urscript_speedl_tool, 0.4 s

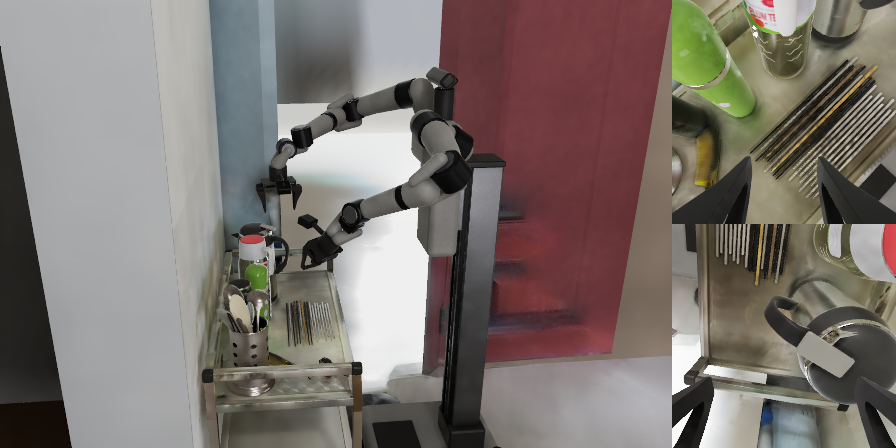R -178 625 1864, 1 100 -1, -96 1 -26, 89. L -76 716 1628, -54 76 37, 61 5 79, 41. Camera 957, 0 34 94, 100 0 0

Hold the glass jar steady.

speedl(in_tool([0.050, 0.076, 0.006, 0.00, 0.00, -0.06]), a=5) # right
rq_move(2) # right
speedl(in_tool([0.022, 0.001, 0.056, 0.19, 0.56, -0.23]), a=5) # left
rq_move(135) # left
